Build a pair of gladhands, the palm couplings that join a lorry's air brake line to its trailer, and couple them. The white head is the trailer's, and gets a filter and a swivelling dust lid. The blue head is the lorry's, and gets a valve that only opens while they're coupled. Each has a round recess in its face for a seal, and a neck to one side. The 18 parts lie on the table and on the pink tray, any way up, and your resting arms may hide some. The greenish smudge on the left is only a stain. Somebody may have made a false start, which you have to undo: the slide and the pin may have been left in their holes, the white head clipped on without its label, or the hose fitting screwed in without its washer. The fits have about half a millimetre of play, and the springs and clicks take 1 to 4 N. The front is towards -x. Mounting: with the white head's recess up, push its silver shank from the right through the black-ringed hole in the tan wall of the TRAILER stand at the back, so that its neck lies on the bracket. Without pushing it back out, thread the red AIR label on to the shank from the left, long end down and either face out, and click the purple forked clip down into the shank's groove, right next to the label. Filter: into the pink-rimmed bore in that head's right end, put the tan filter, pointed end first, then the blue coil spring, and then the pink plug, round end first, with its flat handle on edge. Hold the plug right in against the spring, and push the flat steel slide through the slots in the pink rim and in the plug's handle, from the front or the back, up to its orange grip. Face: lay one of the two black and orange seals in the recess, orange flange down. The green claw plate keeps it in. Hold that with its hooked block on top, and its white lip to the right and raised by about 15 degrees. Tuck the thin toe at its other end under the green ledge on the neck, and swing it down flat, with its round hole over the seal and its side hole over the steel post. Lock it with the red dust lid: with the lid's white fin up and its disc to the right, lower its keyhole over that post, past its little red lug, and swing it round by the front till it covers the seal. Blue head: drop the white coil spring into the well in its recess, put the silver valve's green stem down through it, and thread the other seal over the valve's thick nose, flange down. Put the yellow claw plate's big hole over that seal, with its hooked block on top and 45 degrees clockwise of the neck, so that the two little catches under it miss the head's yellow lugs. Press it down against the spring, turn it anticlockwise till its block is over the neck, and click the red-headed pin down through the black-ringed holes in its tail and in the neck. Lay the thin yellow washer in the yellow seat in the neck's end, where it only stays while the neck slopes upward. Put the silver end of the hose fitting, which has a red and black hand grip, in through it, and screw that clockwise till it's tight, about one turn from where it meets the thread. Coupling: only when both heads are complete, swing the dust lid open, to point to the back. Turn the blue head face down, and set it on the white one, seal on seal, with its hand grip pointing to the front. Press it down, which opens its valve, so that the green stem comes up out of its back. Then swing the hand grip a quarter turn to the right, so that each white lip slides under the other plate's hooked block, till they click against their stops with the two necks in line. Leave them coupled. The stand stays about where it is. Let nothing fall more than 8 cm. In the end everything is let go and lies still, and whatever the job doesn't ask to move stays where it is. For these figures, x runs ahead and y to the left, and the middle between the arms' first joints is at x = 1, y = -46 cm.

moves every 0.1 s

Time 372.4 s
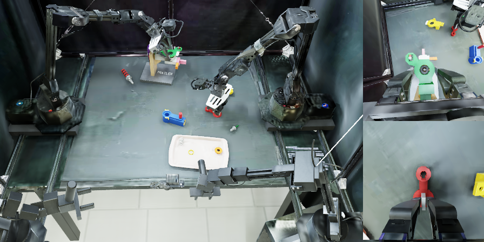C549 R540753480496600503445500416006 L490722540560579488481500402052

L499507501502500509490
L499505501501500506490
L500503501501500503490
L499502501
hold
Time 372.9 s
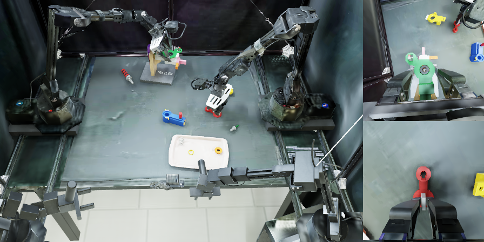C549 R540753480496600503445500416006 L490723540555583489481501402052

L500502501
L500502501
hold
hold
L499502501
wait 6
L500501501500500500514
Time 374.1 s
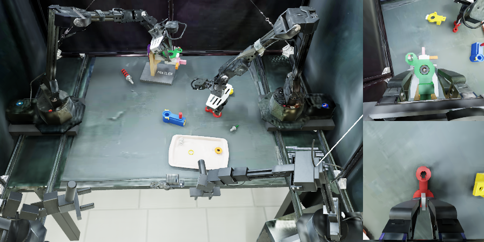C549 R540753480496600503445500416006 L490723540555583490481501402052

L499502501500500501508
L500501501500500500507
L502497500
L503495499
L503495499
L503495499
L503495499
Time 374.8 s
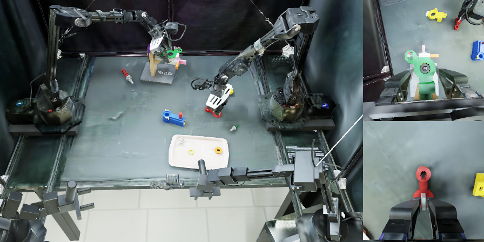C549 R540753480496600503445500416006 L489725541553584489481500402059

L503495499
L502496499
L502496499
L502495499
L502496499
L502495499
L502497499
L502497499
L501497499
L501497499
L501496500
L501496500
R500493501 L501491500
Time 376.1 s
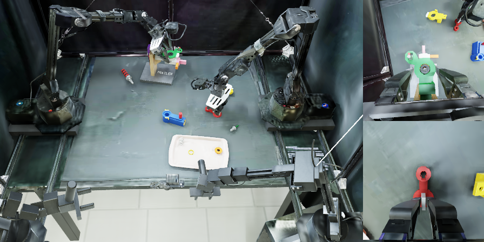C549 R540753480496600503445500416006 L489725541554584489481500402059

R500486502 L501486500
R504475510500499500495 L502483500
R506468517 L503480501
R506463522500498502495 L503477502
R502474515 L504479502502500498500
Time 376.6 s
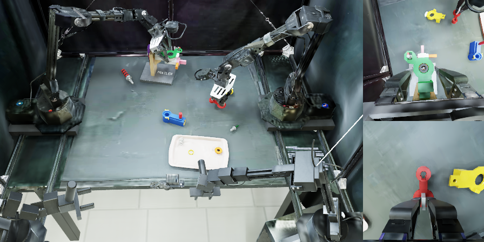C549 R544743486497600503446501416006 L488723540552585488481498402059

R503476517 L503478502502500497500
R506475522499498501495 L503476501502499497500
R507470529500498501495 L503474501502499497500
R504478521 L503477501502499497500
R502478521500498501495 L501477499504495497500
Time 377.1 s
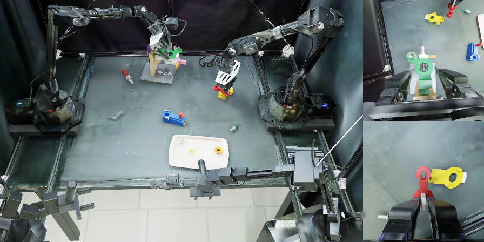C549 R549734495498600503449501414006 L488719541552585489483498401059

R503476525500497501495 L498476499506491498500
R505472531500498502495 L496477496507488498500
R502478523 L498482493505493498500
R501478523500498502495 L498487493505493498500
R501475526500497501495 L496490495505490499500
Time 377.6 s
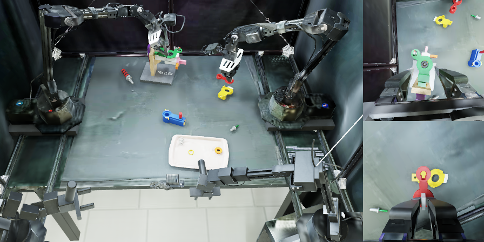C549 R552725505498600502452501412006 L486715541553585503499504400059

R503471532500497501495 L495491494506488499500
R501478524 L498492494505493498500
R499478524500498501495 L498491494506493498500
R498475528500496501495 L495492495506490499500
R499473534500496501495 L495491494507489499500
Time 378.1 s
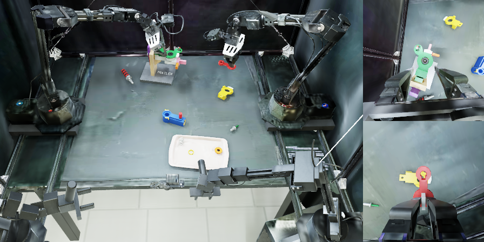C549 R555716517498600502456501410006 L483714540551584518517510402059

R498481525 L498492495506494499500
R494481525500498501495 L498492495506494499500
R491479529500496501495 L495492497506491499500
R490475535500495501495 L494493494506489499500
R493482526500497500495 L497493495505493499500
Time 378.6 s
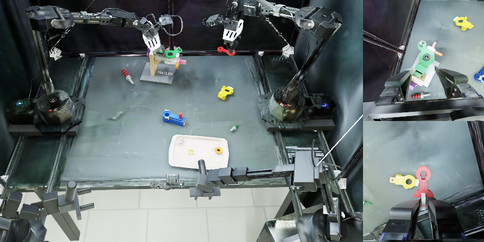C549 R554708529498600502460501408006 L480714539546583531532516407059

R486484525500496500495 L497493495506493499500
R479484528500494500495 L496493496506491499500
R475482533500493500495 L495493494507490499500
R482487524500496501495 L497493495506494500500
R476491519500496501495 L500494496504499500500
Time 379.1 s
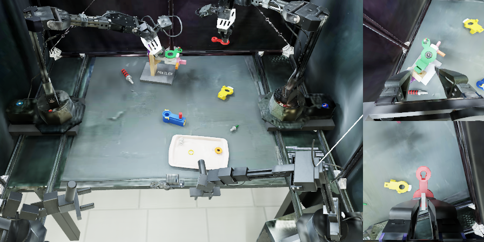C549 R547703540499600501466501406006 L478713537541581542545522414059

R468494518500495501495 L501495499
R460495518500493501495 L501495498
R469496511500494501495 L501495499
R467498506500494501495 L501495499
R462501505501494501495 L501495499
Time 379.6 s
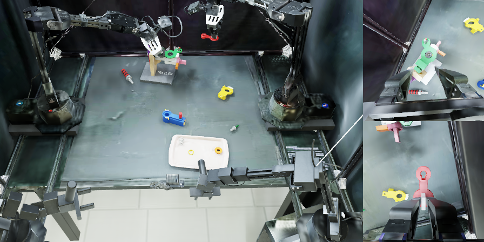C549 R535703546500600500472501404006 L478713537541581543545523414059

R455503505501494501495 L501495498
R466501502501495502495 L501495498
R467503499500496502495 L501496499
R466504499500497502495 L502497499
R465505498501496501495 L501498498
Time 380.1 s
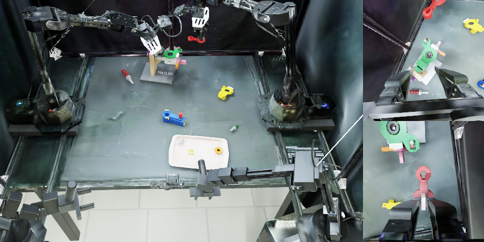C549 R522707548501600500477500403006 L478713538541580543545523414059

R468503495501496501495 L501498498
R477499496501497502495 L502498498
R483499497 L502498498
R485501498 L502498499
R485502498 L502498499
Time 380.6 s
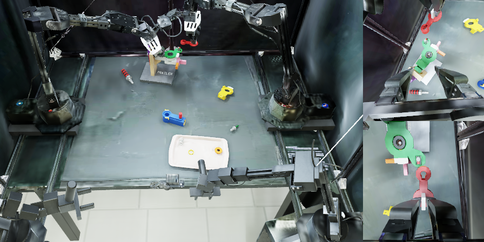C549 R515711547501600500480500402006 L478713537541580543545523414059

R486500497 L502498499
R487499497 L502498499
R487499497501498502495 L502498499
R488499498501498502495 L502498499
R488498497501498503495 L502498499
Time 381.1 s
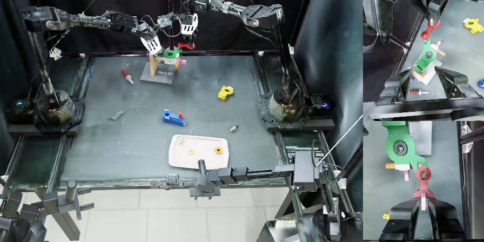C549 R512714546502600500480500402006 L478713537541580543545524414059

R490496498501499503495 L502498499
R492494498 L502498499
R493493498
R494493498 L501498500
R494493498
R494493498 L501498500
R494493498 L502498499
R494493498 L501498500
R494493498 L502498499
R494493498 L501498500
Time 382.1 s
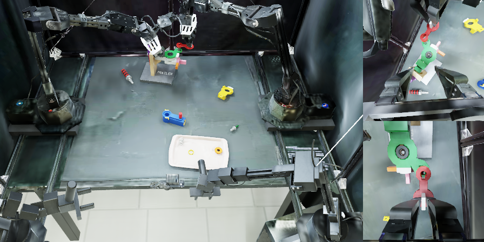C549 R510714546500600501481501402006 L478713537541580543545524414059

R497495499 L501498500
R498497499 L501498500
R499497500 L501498500
R499497500 L501498500
R499497500 L501498500
R499497500 L501498500
R499497500
R499498499
R500498499
R500498500
R500498500
R500498500
R500498500
R500498500
hold
R500498500
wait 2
R500498500
hold
R500501500
R500504500
R500505500
R501508499500501499495
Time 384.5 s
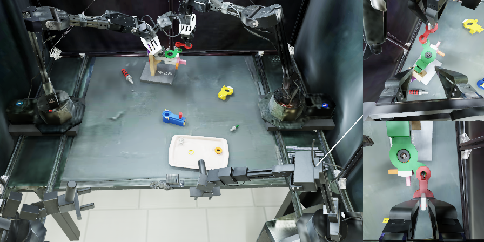C549 R509713546498600502481501402006 L478712537542580543544523414059

R502507499
R503507499
R502506499
R503506499
R503506498
R503506498
R503505499
R502505499
R503505499
R503505499
R502505499
R503505499
R502505499
R502505499
R503505499
R503506499
R503505499
R503505499
R503505499
R503505499
R503505499
R502505499
R503505499
R502505499
R502504499
R502505499
R502504499
R502505499
